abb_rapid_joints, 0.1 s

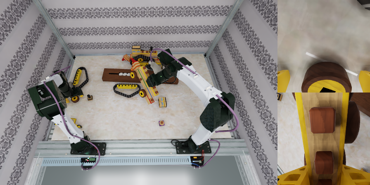R joints 25 99 92 -58 -26 -1, 330 -62 195, 14 55 -82, 58 -72 -38, 31. L joints 28 115 78 -52 1 -1, 331 464 12, 1 1 -100, 46 -89 0, 84. Camera -102 2 848, 49 1 -87, -1 -100 -1
T_ROB_R: MoveAbsJ [25.5,99.1,91.8,-58.3,-25.7,-1.5], vmax, fine, tool0;
T_ROB_R: g_MoveTo 31.4;
T_ROB_L: MoveAbsJ [28.5,115.4,78.1,-52.0,0.7,-1.5], vmax, fine, tool0;
T_ROB_L: g_MoveTo 84.3;

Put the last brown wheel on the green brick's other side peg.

T_ROB_R: g_MoveTo 0.0;
T_ROB_L: MoveAbsJ [28.2,115.5,76.7,-51.0,0.9,-1.5], vmax, fine, tool0;
T_ROB_L: g_MoveTo 85.0;
